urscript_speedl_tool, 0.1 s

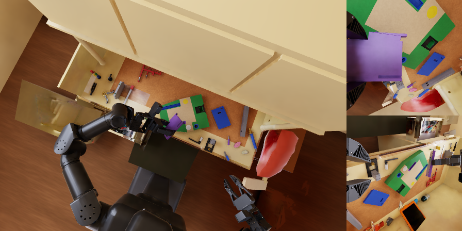R 290 908 -222, -40 55 73, 62 -43 66, 30. L -4 1000 41, 74 66 -12, 45 -62 -64, 72. Camera 1126, 0 99 12, 100 0 0

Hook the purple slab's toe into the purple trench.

speedl(in_tool([0.032, 0.000, 0.039, 0.09, 0.03, -0.16]), a=5) # right
rq_move(174) # right
speedl(in_tool([-0.010, 0.053, 0.021, -0.22, 0.03, 0.03]), a=5) # left
rq_move(171) # left
